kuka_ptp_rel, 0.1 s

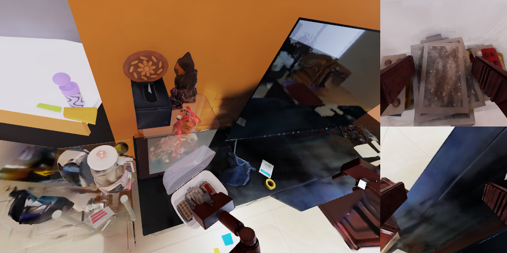R joints 18 25 29 -115 79 97 -90, 397 -423 221, 2 -2 -100, 69 72 1, 91. L joints 19 63 -21 -110 9 92 -87, 468 309 77, 63 23 -74, 34 -94 0, 68. Camera 287 535 865, 60 -25 -76, -18 -97 18

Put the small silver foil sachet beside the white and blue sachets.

R: GRIP(92.0)
L: PTP_REL {A1 0.63, A2 0.42, A3 -0.88, A4 0.24, A5 0.51, A6 -0.16, A7 0.68}
L: GRIP(67.9)
